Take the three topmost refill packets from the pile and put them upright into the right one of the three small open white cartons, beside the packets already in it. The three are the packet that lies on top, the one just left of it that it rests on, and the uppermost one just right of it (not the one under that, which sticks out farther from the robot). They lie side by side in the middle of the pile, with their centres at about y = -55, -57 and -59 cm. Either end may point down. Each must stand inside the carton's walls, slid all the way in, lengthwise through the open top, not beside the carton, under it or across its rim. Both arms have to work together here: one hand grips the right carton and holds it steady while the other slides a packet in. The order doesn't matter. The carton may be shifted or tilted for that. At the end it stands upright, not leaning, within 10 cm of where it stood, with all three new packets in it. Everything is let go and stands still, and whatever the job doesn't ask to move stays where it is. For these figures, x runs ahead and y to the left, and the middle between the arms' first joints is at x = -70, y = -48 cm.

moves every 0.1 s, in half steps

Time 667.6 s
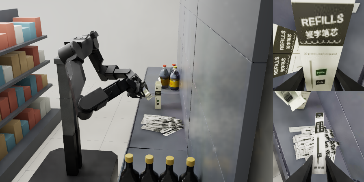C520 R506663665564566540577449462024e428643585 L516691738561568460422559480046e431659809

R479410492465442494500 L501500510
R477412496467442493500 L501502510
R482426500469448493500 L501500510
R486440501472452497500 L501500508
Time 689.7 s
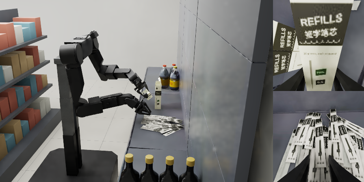C520 R518699671583555486483500401036e408682651 L516691739561568460422559481046e431659810

R497522494e508498477
R504504496
R507494489
R509492489
R507492489
R509492489
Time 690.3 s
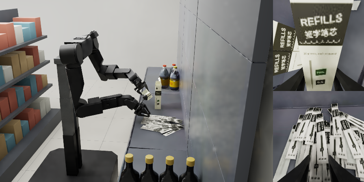C520 R518701672582556487484500401036e409682649 L516691739561568460422559481046e431659810

R507494489
R505494493
hold
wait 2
R500504498500496498500
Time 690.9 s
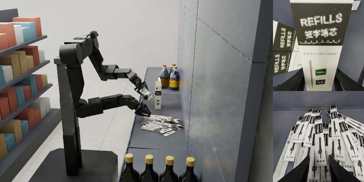C520 R518700672583555487484500401036e409682648 L516691739561568460422559481046e431659810

R498508496
R495512490500496500500
R493516495502494502500e497498472
R495518494e501498474
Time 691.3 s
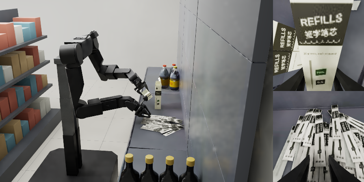C520 R518702670583554490488501401036e409682645 L516691739561568460422559481046e431659810

R496518496
R499516506
R499516510
R499518510
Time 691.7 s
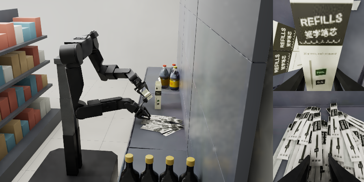C520 R518704669584554490488500401036e409682643 L516691739561568460422559481046e431659810

R497518508
R497518506e505498493
R499518506e507498491
R499516506
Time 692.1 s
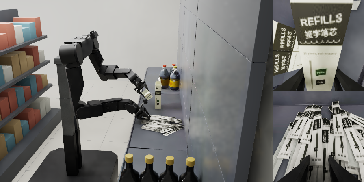C520 R519706670584553491488501401036e410681642 L516691739561568460422559481046e431659810

R498520500
R494524501
R494526503
R494528503
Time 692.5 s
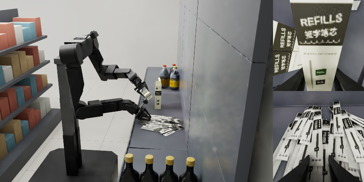C520 R519707670585552490488501401036e410681642 L516691739561568460422559481046e431659810

R500500500500500500500
R500500500
hold
hold
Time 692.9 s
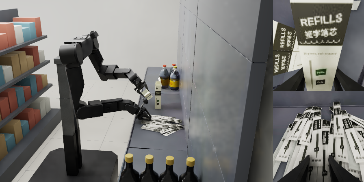C520 R520707670585552490488501401036e410681642 L516691739561568460422559481046e431659810

R498502500500500500483
R498502500500500500483
R498502500500500500491
R496502500500500500495
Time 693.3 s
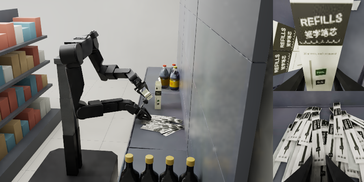C520 R520706670585551490488501401025e410681642 L516691739561568460422559481046e431659810

R498502502500500500495
R500500500500500500495
R500500500500500500505
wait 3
R500484500
R500468498
R495436494492486497500
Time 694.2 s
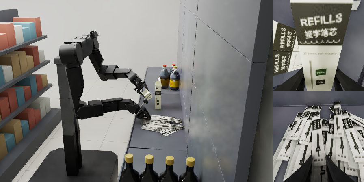C520 R519705670584554492490500401025e410681640 L516691739561568460422559481046e431659810

R493406491483474494500
R486386483473454489500
R485380488465440488500
R482376482460434486500
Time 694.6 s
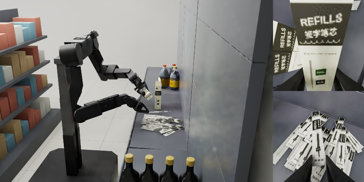C520 R514690667583554509524479405025e412674619 L516691739561568460422559481046e431659810

R482378486464434486500
R479380490463434488500
R477384492463434488500
R477384492463432488500
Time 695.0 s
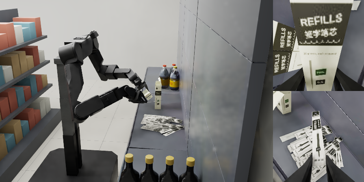C520 R509671665575558534563456436025e420656594 L516691739561568460422559481046e431659810

R475390489461434490500
R474394487461434490500
R475396489461434490500
R479410494463440490500
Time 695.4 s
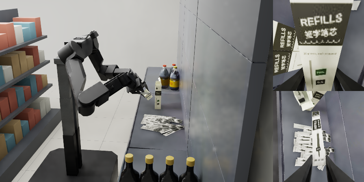C520 R503653662557567547580442486025e430634580 L516691739561568460422559481046e431659810

R484422502469446491500
R493470525481466496500
R510510535490488497500
R506534540496496502500
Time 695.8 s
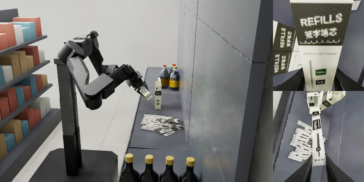C520 R502647665549572549579439510025e437625579 L516691739561568460422559481046e431659810

R501528546502496504500
R502518520
R501512508
R502508504
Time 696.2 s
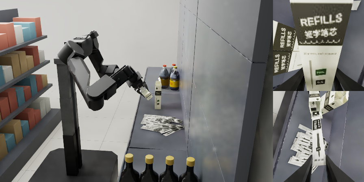C520 R502649669548572550579440511025e440627582 L516691739561568460422559481046e431659810

R502508504
R502508504
R500508504
R498506504
R500502504
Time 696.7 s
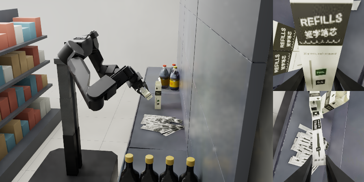C520 R502650669548572550579440511025e440628582 L516691739561568460422559481046e431659810

hold
hold
hold
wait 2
R500502504
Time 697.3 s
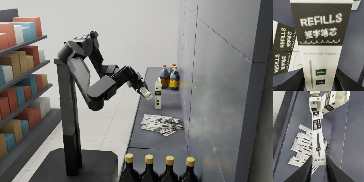C520 R502650670548572550579440510025e440628582 L516691739561568460422559481046e431659810

R501506510
R499508514
R498508516
R497510512
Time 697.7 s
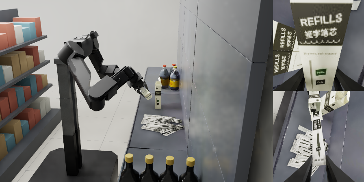C520 R503651672548572550579439510025e442629584 L516691739561568460422559481046e431659810

R499510512
R499512512
R499510512
R497510512
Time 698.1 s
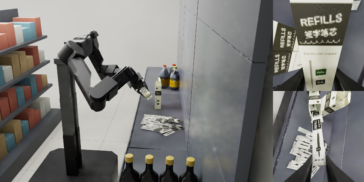C520 R503652674548572550579439511025e443631585 L516691739561568460422559481046e431659810

R499510512
R499512512
R499512514
R499512514
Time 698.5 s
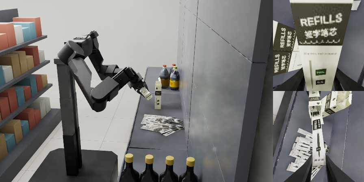C520 R503653677548572550579439511025e444632587 L516691739561568460422559481046e431659810

R499510512
R499510510
R501512510
R499512512
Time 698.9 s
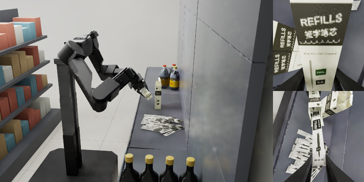C520 R504655679548572550579439510025e445633589 L516691739561568460422559481046e431659810

R499510514
R499510514
R499510510
R499512510
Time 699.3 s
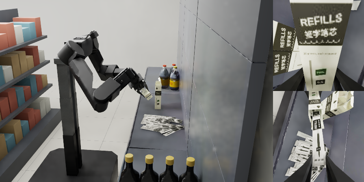C520 R504656681548572550579439511025e446635591 L516691739561568460422559481046e431659810

R499512512
R499508510
R498506504
R498504498
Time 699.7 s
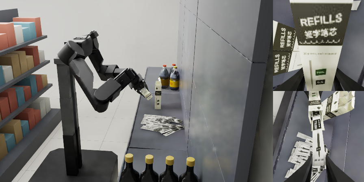C520 R504657682548572550579439511025e447636592 L516691739561568460422559481046e431659810

R498504498
R498504498
R498504498
R498504498
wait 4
R501506512
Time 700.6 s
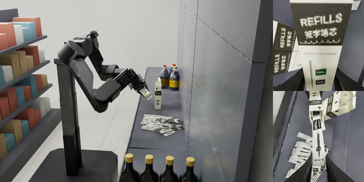C520 R504657682548572550579440510025e447636593 L516691739561568460422559481046e431659810

R505512524
R507528551
R508538574
R505544586
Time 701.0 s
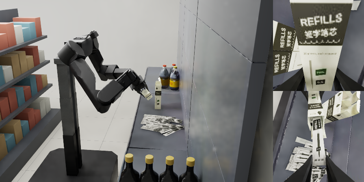C520 R506663692549572550579439510025e451641600 L516691739561568460422559481046e431659810

R507546586
R510542575
R509538569
R505526548
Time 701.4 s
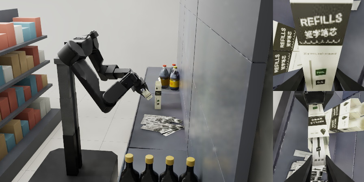C520 R508670705548572550579440510025e455646611 L516691739561568460422559481046e431659810

R503516530
R501506512500500500514
R501502506500500500505
R499500506
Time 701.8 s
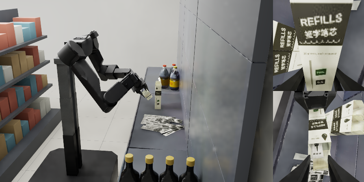C520 R509672707548572550579440510032e456647613 L516691739561568460422559481046e431659810

R499498506
R499500506
R498500504
hold
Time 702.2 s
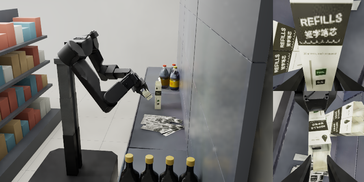C520 R509672708548572550579440511030e456647613 L516691739561568460422559481046e431659810

R495490490
R492482481
R484466459504502500530
R477452438506506497530
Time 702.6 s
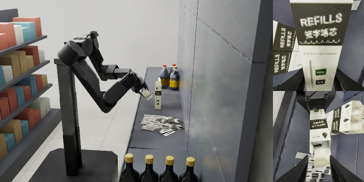C520 R507669704548572550580441509049e454648610 L516691739561568460422559481046e430659810

R477464418514520497519 L497500492490494497500
R475482416520530498500e411528437 L493500487479490494500
R469500415522532500500 L479510470461482492500
R473498416524534497500 L471508453444474488500
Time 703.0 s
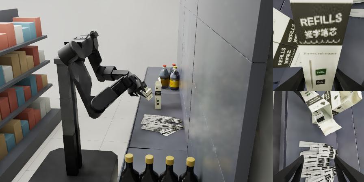C520 R504668690556567548580442487059e440651600 L517690740568559457427560467046e425661810

R479492412524536497500 L465506433434472487500
R479494412522536498500 L465506435434470487500
R479496416522534498500 L486508443437468491500
R479496416522534498500 L498518446437468497500
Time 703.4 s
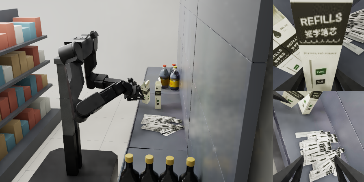C520 R501670671570559541571449452059e419655592 L513689727584525453446540426046e407674792

R479494414520536498500 L512530446438468505500
R479494418520534498500 L518536446441468508500
R484490441516524498500 L524540457452474507500
R488490459510516497500 L527542469462480506500
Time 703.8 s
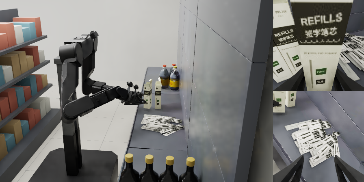C520 R499672657578555531558456432059e405655588 L516695718592511462461508408046e403681772

R494482485508506495500 L523536488478488504500
R493484495 L522526496488492501500
R496482498 L514514495494496501500
R498482498 L509512493
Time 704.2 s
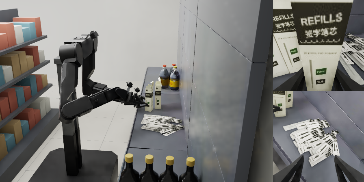C520 R498672655578554530557457430059e403655588 L518699718593509465465502406046e404682768

R496482500 L505504491
R496482500 L503504492
R498488500 L503504492
R500494500 L503504492
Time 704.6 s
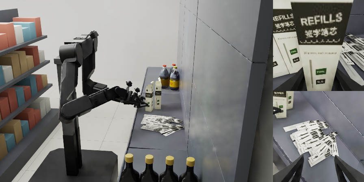C520 R498670655579553531557456430059e403655588 L519699718593508465465502406046e405682768

L503504492
L501504492
L502504496
L500504496
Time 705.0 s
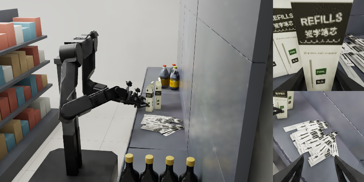C520 R498670655579553531557456430059e403655588 L519699718594508466466501406046e405682767

L500504498
L498504498
L498504500
L498504500
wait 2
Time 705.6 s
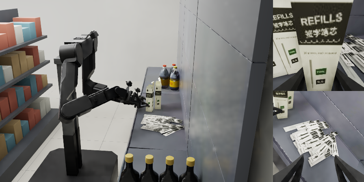C520 R498670655579553531557456430059e403655588 L519699718594508466466501406046e405682766

hold
hold
L500502500500500500519
L500502500500500500519
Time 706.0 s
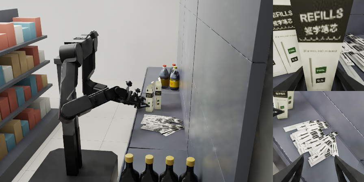C520 R498670655579553531557456430059e403655588 L519700718594509466466500406051e405682766

L500496500500500500513
L502486498
L502484500
L502486500
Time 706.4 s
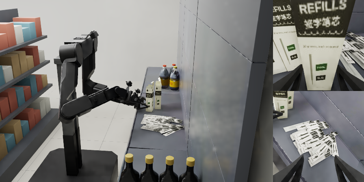C520 R498670655579553531557456430059e403655588 L519701718594510466466500406063e405682766

L502488500
L492492503
L481492506
L457490515
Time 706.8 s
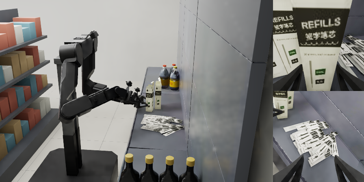C520 R498670655579553531557456430059e403655588 L518698718594508466466500406063e403682767

L436494525
L427492534
L432486537
L451488535
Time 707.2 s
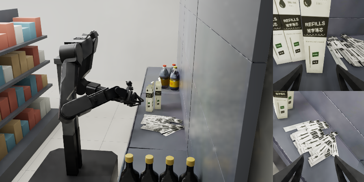C520 R498670655579553531557456430059e403655588 L505696720594509466466498406063e391680769

L467492530
L484496520
L492500517
L498506516
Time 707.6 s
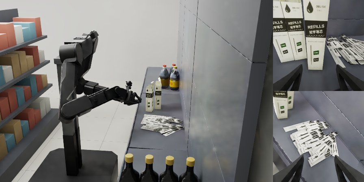C520 R498670655579553531557456430059e403655588 L502694721594508466466498406063e388679771

L498508516
L498508516
L497506512
L496504504
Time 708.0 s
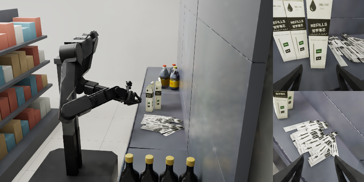C520 R498670655579553531557456430059e403655588 L502695723594509466466500406063e388679772

hold
hold
hold
hold
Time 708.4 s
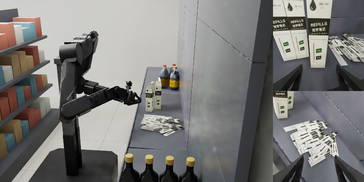C520 R498670655579553531557456430059e403655588 L502695723594509466466500406063e387679772

hold
hold
hold
hold
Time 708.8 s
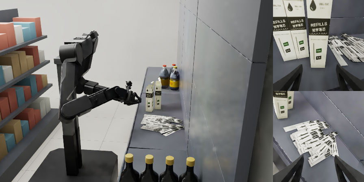C520 R498670655579553531557456430059e403655588 L502695723594509466466500406063e387679772

hold
hold
hold
hold
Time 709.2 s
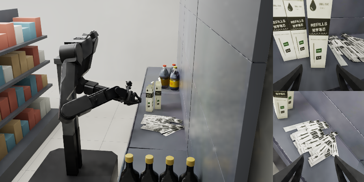C520 R498670655579553531557456430059e403655588 L502695723594509466466500406063e387679772

done
